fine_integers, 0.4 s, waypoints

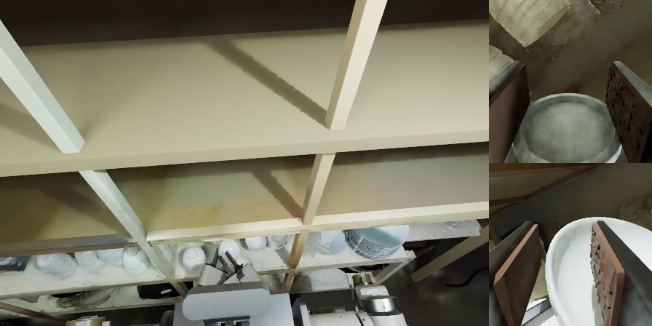R 333 51 235, 82 55 17, 57 -77 -27, 28. L 379 64 165, 96 -26 -1, 20 71 67, 44. Camera -61 -37 1289, 66 -3 -75, -7 -100 -3
33348,5058,23494,-16691,-2612,-18249,2754,37897,6420,16534,7670,13964,3701,4405

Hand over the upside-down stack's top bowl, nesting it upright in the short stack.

33603,5361,23530,-16694,-2613,-18254,2571,37900,6420,16528,7676,13962,3708,0
